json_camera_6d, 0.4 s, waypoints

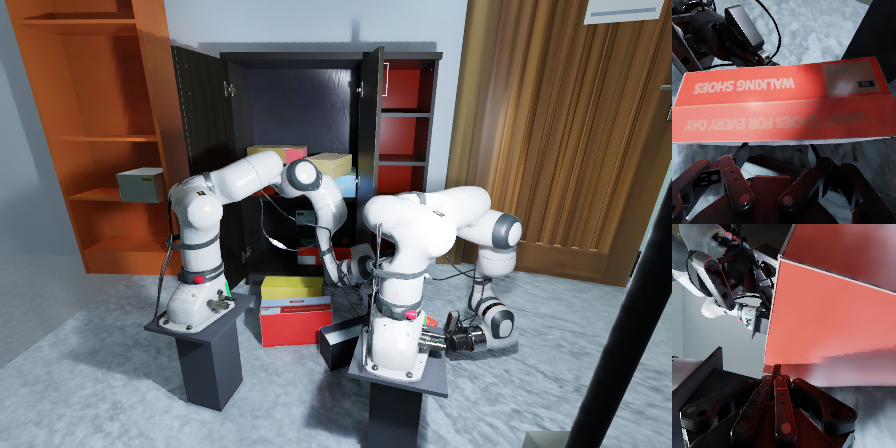R 304 433 1117, -99 8 -9, 1 81 58, 0. L 210 413 1210, 34 94 -2, -77 27 -59, 88. Camera 921, 1 -94 -33
{"right": {"position": [0.304, 0.433, 1.117], "rotation": [-0.119, -0.575, 0.810, 0.010, 0.815, 0.580], "gripper": 0.000}, "left": {"position": [0.210, 0.413, 1.210], "rotation": [0.545, -0.216, -0.810, -0.765, 0.267, -0.586], "gripper": 0.088}}

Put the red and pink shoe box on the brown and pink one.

{"right": {"position": [0.301, 0.433, 1.116], "rotation": [-0.123, -0.563, 0.817, 0.025, 0.822, 0.569], "gripper": 0.000}, "left": {"position": [0.217, 0.415, 1.206], "rotation": [0.545, -0.226, -0.807, -0.761, 0.271, -0.590], "gripper": 0.088}}
